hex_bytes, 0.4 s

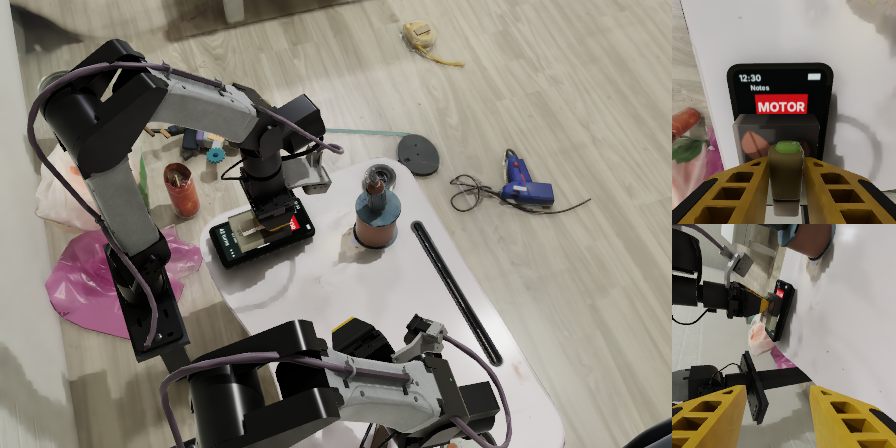R 25 930 396, -37 45 81, 42 86 -28, 43. L -104 1020 657, 4 100 1, 41 -1 -91, 22. Camera 1346, 0 85 53, 100 0 0

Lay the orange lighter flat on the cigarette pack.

8008008008008008008877F88037FC800800800FFF
